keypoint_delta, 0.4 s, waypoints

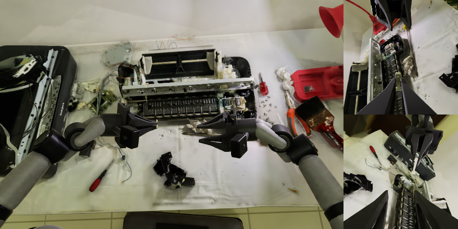R 34 712 223, -98 18 0, -12 -64 76, 37. L -94 705 246, 87 47 14, -17 56 -81, 8. Camera 888, -6 93 36, 100 6 0

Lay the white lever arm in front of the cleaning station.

R479521500486456512507457525 L532502475521454501515459494
